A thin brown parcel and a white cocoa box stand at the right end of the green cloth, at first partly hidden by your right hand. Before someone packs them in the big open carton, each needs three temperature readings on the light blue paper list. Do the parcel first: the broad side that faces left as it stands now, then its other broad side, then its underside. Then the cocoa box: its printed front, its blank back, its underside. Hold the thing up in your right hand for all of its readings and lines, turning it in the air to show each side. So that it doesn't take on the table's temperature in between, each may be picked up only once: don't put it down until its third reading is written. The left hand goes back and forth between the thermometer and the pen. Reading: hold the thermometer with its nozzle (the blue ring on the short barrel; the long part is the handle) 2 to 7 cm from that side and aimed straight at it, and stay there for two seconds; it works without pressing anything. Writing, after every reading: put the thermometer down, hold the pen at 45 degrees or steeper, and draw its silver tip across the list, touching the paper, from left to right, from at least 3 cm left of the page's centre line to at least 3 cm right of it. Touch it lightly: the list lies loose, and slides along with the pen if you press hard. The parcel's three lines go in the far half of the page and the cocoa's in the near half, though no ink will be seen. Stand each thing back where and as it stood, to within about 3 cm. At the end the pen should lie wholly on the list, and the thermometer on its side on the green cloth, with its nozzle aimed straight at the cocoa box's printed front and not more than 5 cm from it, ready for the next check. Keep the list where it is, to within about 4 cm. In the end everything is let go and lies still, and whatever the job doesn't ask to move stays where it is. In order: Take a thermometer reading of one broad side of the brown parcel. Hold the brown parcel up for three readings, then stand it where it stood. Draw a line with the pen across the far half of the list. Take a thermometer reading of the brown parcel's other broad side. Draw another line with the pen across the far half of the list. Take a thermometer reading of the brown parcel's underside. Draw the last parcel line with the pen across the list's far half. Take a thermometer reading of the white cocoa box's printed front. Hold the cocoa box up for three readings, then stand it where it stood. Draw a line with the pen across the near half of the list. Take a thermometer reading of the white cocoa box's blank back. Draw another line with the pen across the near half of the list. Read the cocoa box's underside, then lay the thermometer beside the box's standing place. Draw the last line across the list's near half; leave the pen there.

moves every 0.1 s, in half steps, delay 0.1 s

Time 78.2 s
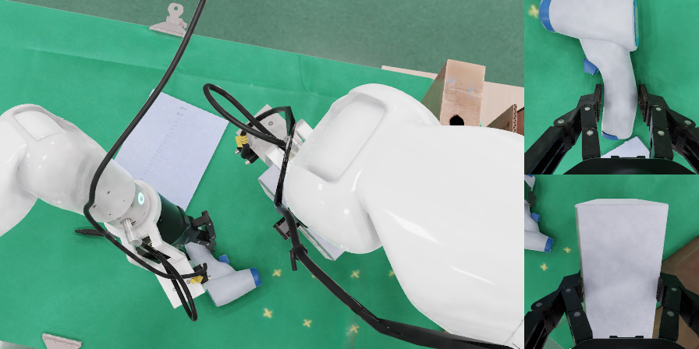C572 R519676293505598520574483565064e554558240 L477726285521598494411517458040e417607258

hold
L500496500500500500516
L498496501500500500516
L491468504500498500512
L482442504497496499500e464462517
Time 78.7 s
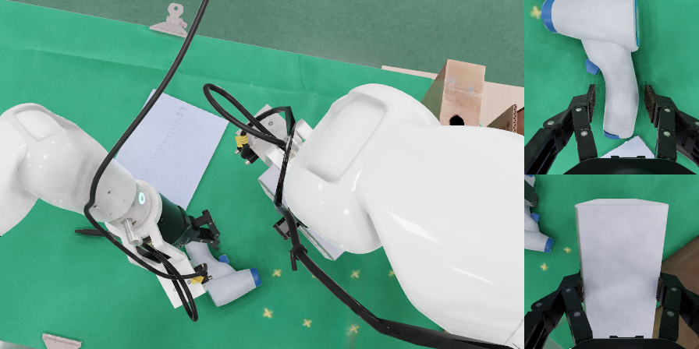C572 R519676293505598520574483565064e554558240 L477724285521598494411517458053e415606258

L445432515492466493500e412462507
L406436521483434488500
L368466526479422488489
L370486525475420485489
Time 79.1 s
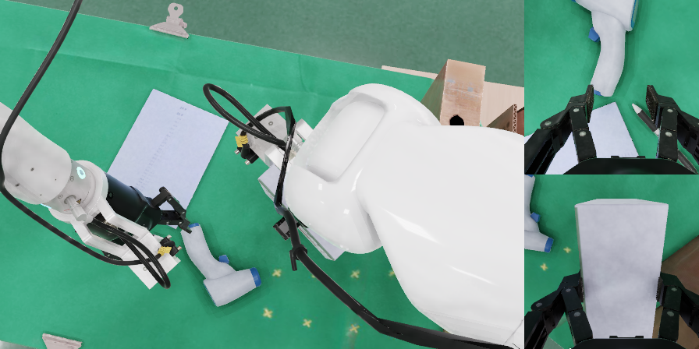C572 R519676293505598520574483565064e554558240 L465712288529595494430517431054e399601258

L382516522470418484481
L396534524467414483486
L447542510477442489486
L490540503486470494492
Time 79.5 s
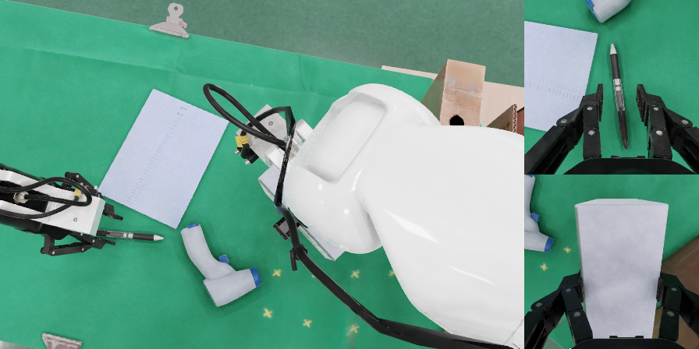C572 R519676293505598520574483565064e554558240 L443716291542591495480504402034e384602250

L516520501495490494495
L507506501
hold
hold
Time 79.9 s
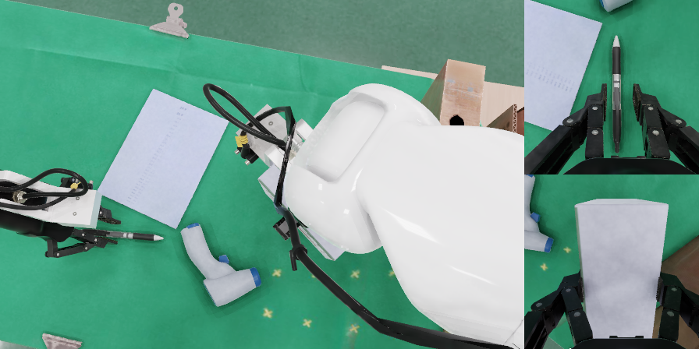C572 R519676293505598520574483565064e554558240 L443719292545589495488501401028e386605250

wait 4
L506514499
L513528500
L521536498500498500500
L521536498
L514526497
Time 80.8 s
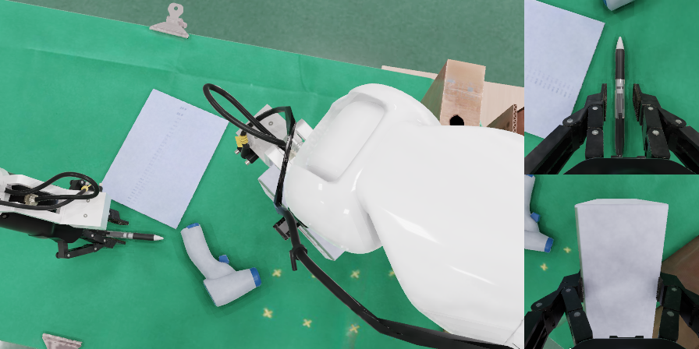C572 R519676293505598520574483565064e554558240 L446725292545589496489501401028e389607250

L508514498
L504504500500500500472
L503500501498500501472
L502478504507510501483
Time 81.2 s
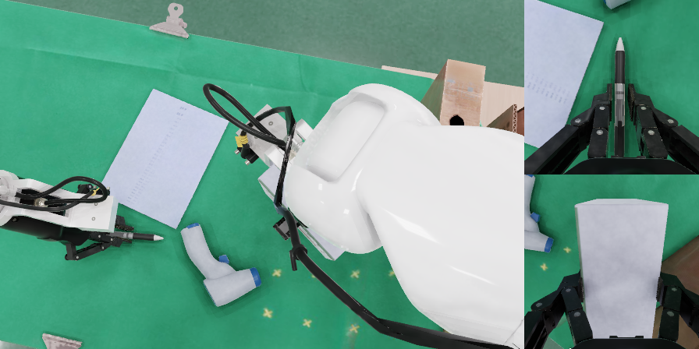C572 R519676293505598520574483565064e554558240 L447727292545589496490501401014e390608250

L503454507519520502491
L497448535541548507491
L493454559561572511491
L499458580565578515491
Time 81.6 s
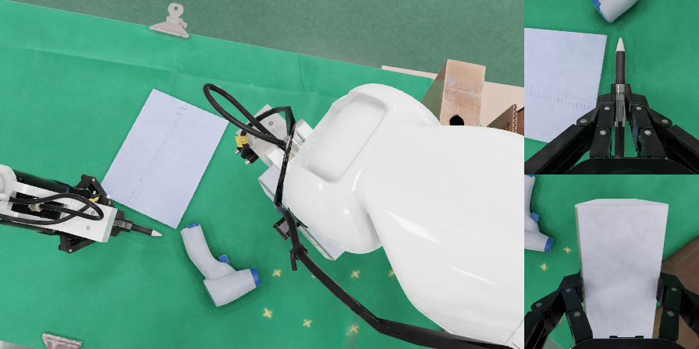C572 R519676293505598520574483565064e554558240 L448719297543590504464521409010e383605248

L498464588565578520491
L503468592563578525491
L503470592562576528491
L506476590560576531491
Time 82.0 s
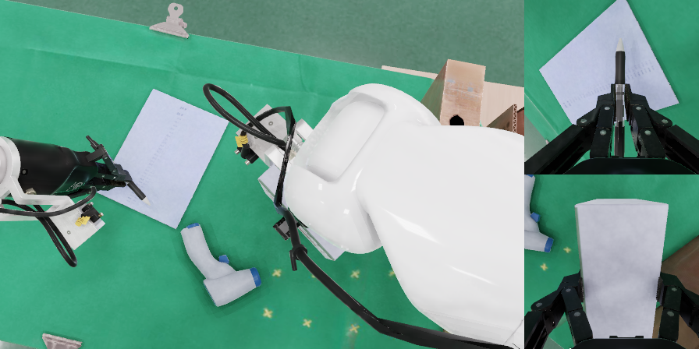C572 R519676293505598520574483565064e554558240 L448711315537590524418543462010e381603248

L505482589557574535491
L507494579555572540491
L508502567551570542491
L509514538535550532491
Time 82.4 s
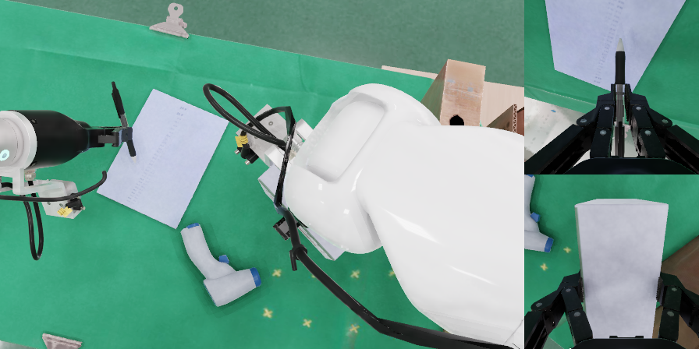C572 R519676293505598520574483565064e554558240 L448709333531585542406520527010e383602250

L506522517519526517491
L504518503509514509491
L502506499
hold
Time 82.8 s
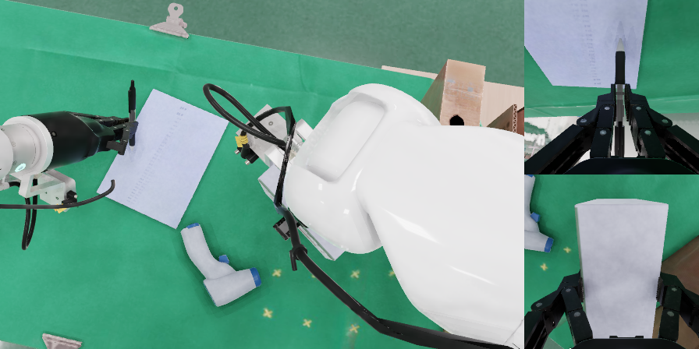C572 R519676293505598520574483565064e554558240 L449712336529583547411504546010e385604250

hold
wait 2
R499500498500482496490 L502506495
R499500498499464494490 L504512489
R499498498499446489490 L502514490
